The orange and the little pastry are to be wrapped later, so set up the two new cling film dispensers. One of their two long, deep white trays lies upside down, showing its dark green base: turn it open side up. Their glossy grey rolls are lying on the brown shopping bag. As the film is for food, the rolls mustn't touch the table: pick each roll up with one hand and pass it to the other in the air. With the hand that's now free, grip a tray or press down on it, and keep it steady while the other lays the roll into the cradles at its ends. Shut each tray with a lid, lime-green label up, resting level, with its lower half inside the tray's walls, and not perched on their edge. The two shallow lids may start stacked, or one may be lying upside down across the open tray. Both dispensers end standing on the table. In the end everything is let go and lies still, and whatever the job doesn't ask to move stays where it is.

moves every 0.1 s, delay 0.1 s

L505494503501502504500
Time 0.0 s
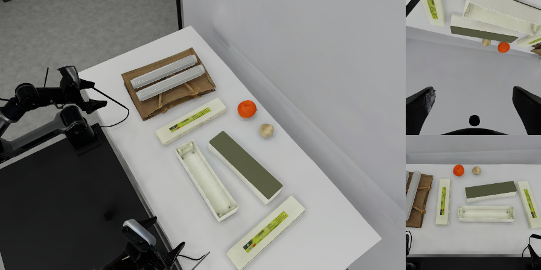C559 R476708300563543564426509567100 L403714421571553547443502582100

L511489506501504507500
L521482512502507512500
L529476518503508513500
L526479515504507510500
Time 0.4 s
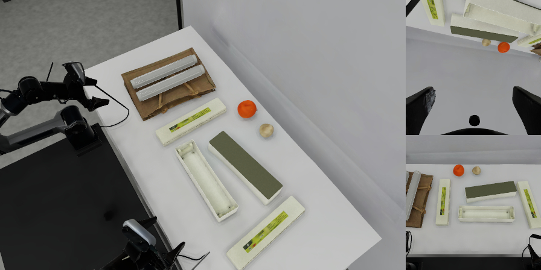C559 R476708300563543564426509567100 L406712423567560544447497585100

L529483517504508510500
L533486519503509511500
L535487520502509510500
L540492515501511508500
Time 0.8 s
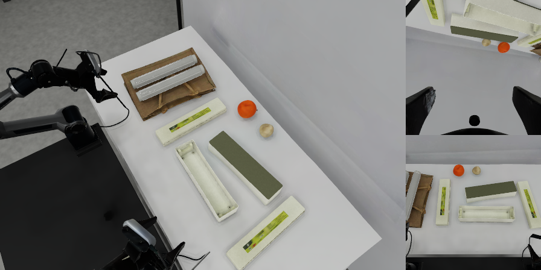C559 R476708300563543564426509567100 L415708428561568541456486589100

L544496509499513506500
L544499505498513505500
L545501499498514503500
L546504493497515501500
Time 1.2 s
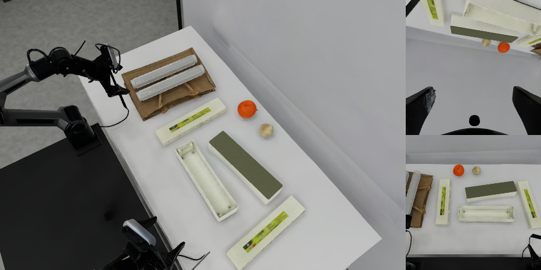C559 R476708300563543564426509567100 L427708432558575532469484594100

L547505489496515501500
L547506487496514501500
L547506486496514501500
L548507486496514500500
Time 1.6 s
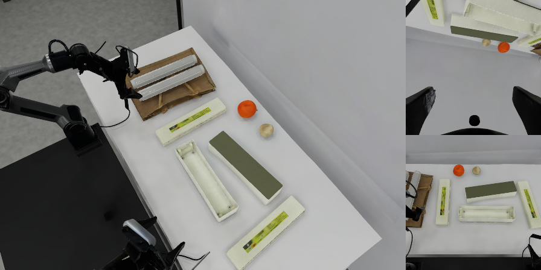C559 R476708300563543564426509567100 L440711429559578519486487598100

L535503491497510499500
L534503490498509499500
L538505489498509500500
L544508486498511501500
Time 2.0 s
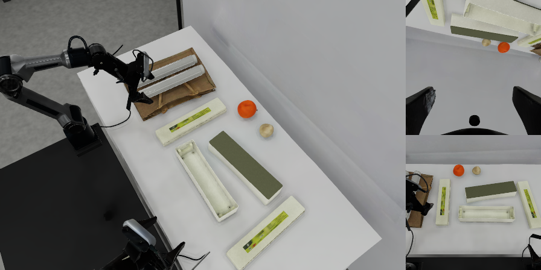C559 R476708300563543564426509567100 L451714425559581508499491600100

L533505490499508500500
L533505489499508500500
L537507488498509500500
L543509485498511501500
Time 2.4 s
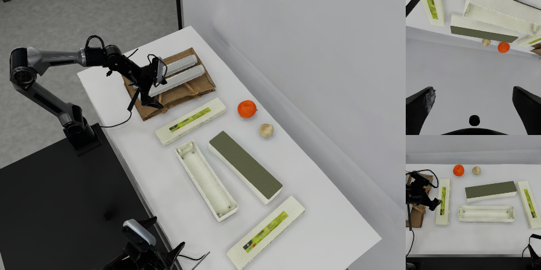C559 R476708300563543564426509567100 L461717422557582501509492599100

L532506489498508500500
L532507488498508500500
L536508486498509500500
L543511482498511500500
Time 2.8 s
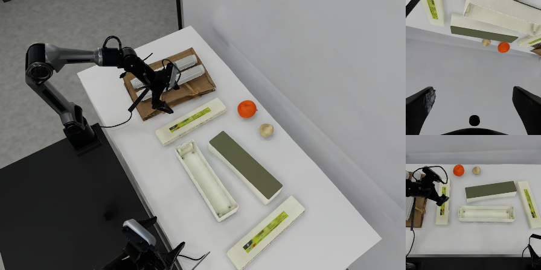C559 R476708300563543564426509567100 L471721419555584494519495598100

L531508486498508499500
L530509486498508499500
L534510484498508499500
L541513481498510499500
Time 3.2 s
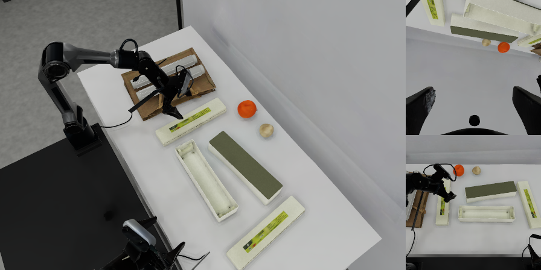C559 R476708300563543564426509567100 L481725415553584487529497596100

L530509485498507499500
L529511485498508499500
L531512483498509500500
L537516479498511500500
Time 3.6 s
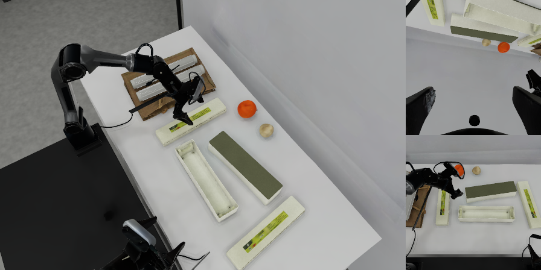C559 R476708300563543564426509567100 L491729411552584482537497593100

L525513483498508500500
L525514482497508500500
L528515481497509500500
L535518478497511500500
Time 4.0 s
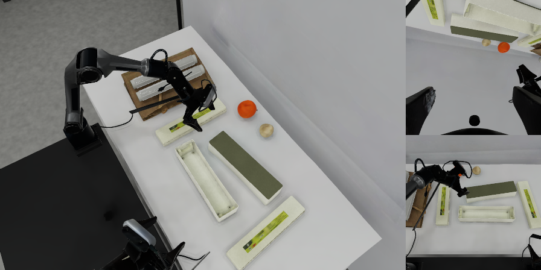C559 R476708300563543564426509567100 L500734406550583476546499589100

L524514482498508500500
L523514481498508500500
L527515480497509499500
L533518477497511499500
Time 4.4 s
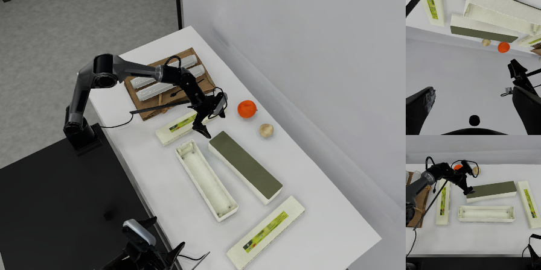C559 R476708300563543564426509567100 L509739402547583470554499584100

L523514481497509499500
L522515480497510499500
L525516478497511498500
L529518476497512497500
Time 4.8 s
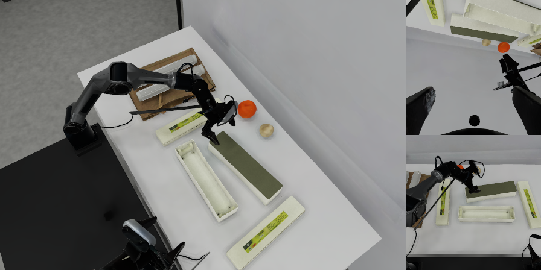C559 R476708300563543564426509567100 L518745397545582464562500578100

L520515480497510498500
L514516482497509498500
L512515484497508498500
L512514484497508498500
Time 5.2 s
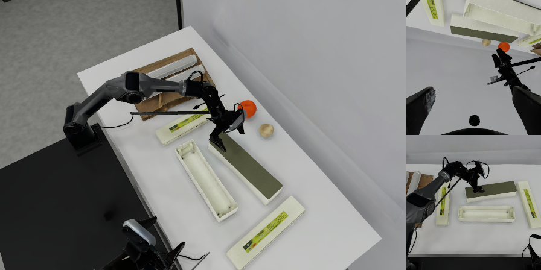C559 R476708300563543564426509567100 L525751393544580458570499572100

L510513484497507499500
L507510486498506499500
L504509489498504499500
L502508492498503499500
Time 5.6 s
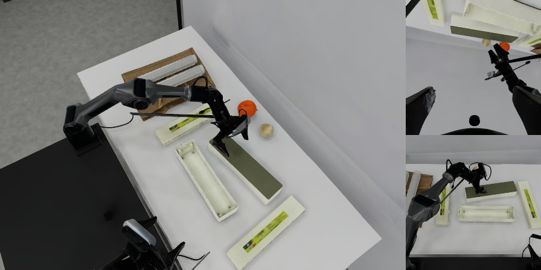C559 R476708300563543564426509567100 L528756390542579455574499567100

L501508493
L502508494
L502508495
L502508496
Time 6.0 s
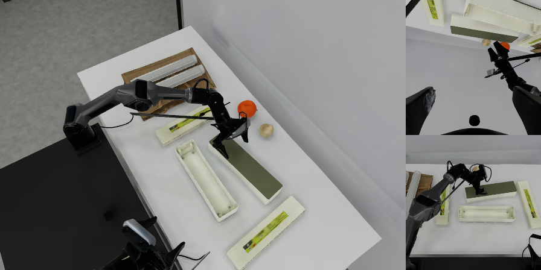C559 R476708300563543564426509567100 L528758389541578453575499566100

L502506496
L501504496
L501504496
L501503496
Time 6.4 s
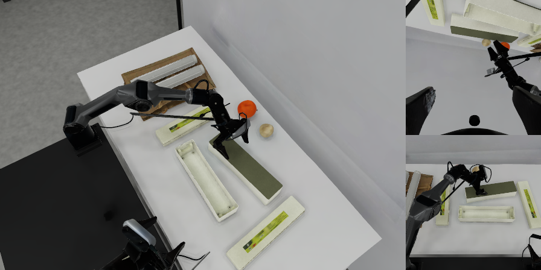C559 R476708300563543564426509567100 L528759389542578453575499566100

L501503496
L501502496
L501501496
L501501496
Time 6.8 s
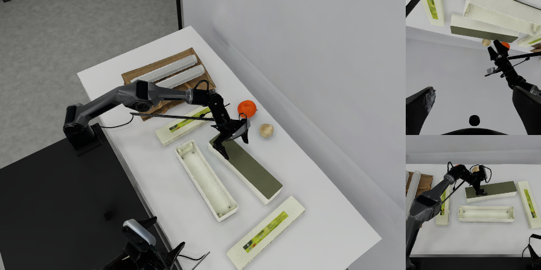C559 R476708300563543564426509567100 L528760389541578453575499566100

L501500497
L501501497
L501501497
L501501497
L501501497
L501500497
L501500497
L501500497
L501500497
L501500498
L501500498
L501500498
L501500498
L501499498
L501499498
L501499498
L501507496
L502515494
L502515495
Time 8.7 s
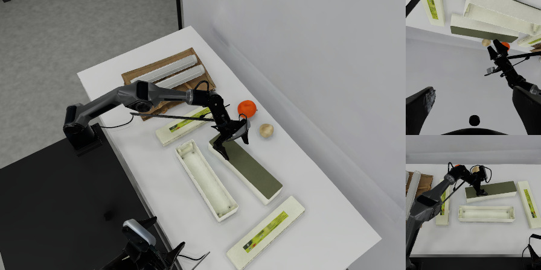C559 R476708300563543564426509567100 L529761389542577453575499566100

L500518496
L499518497
L499516498
L499515498
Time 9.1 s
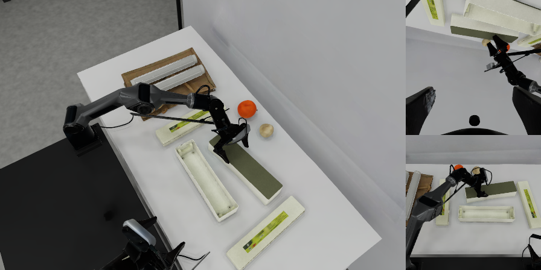C559 R476708300563543564426509567100 L529766388542577452575499566100

L499512498
L499511498
L499510499
L499511499
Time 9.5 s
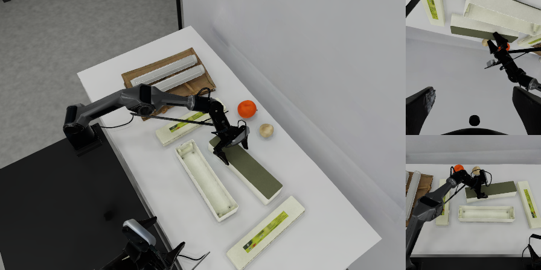C559 R476708300563543564426509567100 L529769388542577452575499566100

L499512499
L499509499
L499505499
L499502499
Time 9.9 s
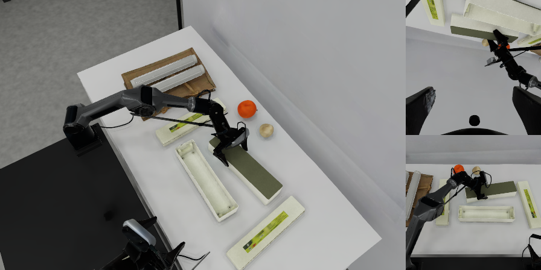C559 R476708300563543564426509567100 L529772387542577452575499566100

hold
hold
hold
hold
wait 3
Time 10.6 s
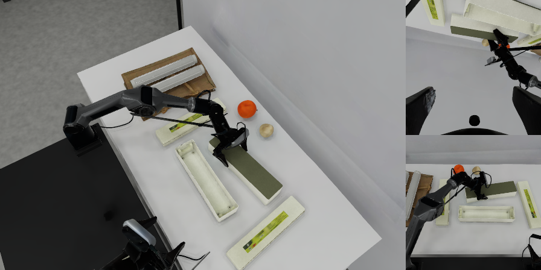C559 R476708300563543564426509567100 L529773387542577452575500566100

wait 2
L500500500500500500460
L501500500500500500460
L500500500500500500460
L500500499500500500460
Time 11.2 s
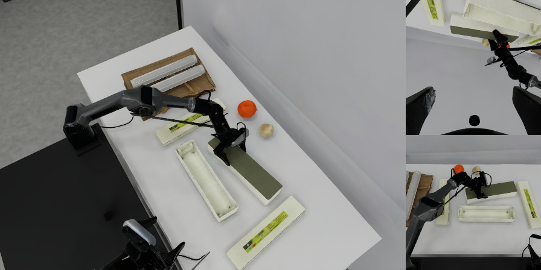C559 R476708300563543564426509567100 L529773387542577452575500566084

L500500499500501500460
L500500500500500500460
R506497502499501503500 L500487500
R512494505497502506500 L499475499
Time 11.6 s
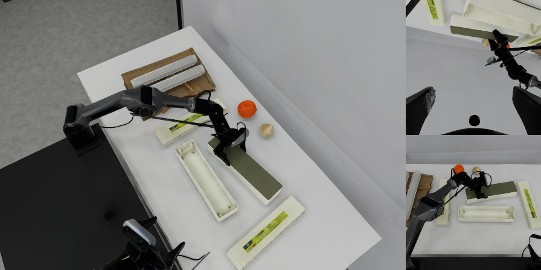C559 R476709300563543564426509567100 L529773387542577452575500566084

R522491509496504509500 L498462502496496502490
R530487512495506511500 L499449504493491502490
R525489510497505507500 L500456505494492502490
R529491512496505508500 L500460508492489502490
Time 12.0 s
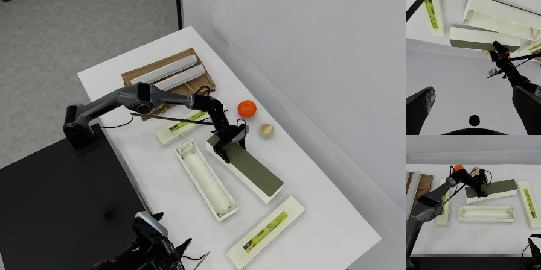C559 R481707303560553560427505568100 L528765387542577452573504569084

R535494515495506509500 L500464510490486503490
R534494514495505509500 L499469510490487503490
R535497517497506509500 L501467511489486503490
R536499521497506511500 L501464512488484502490
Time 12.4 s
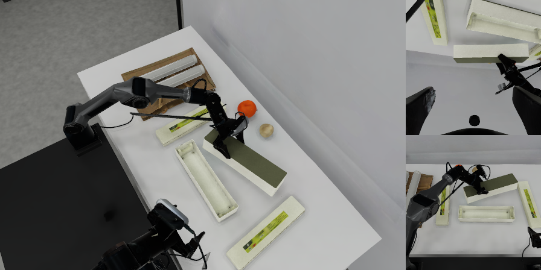C559 R490707307556564554430501571100 L527757388543575450564514576084

R532500519498505509500 L502467510490486502490
R524497522502504510500 L501464511489485502490
R517496526506503512500 L500461511487483503490
R513494531510503515500 L498458512485481503490
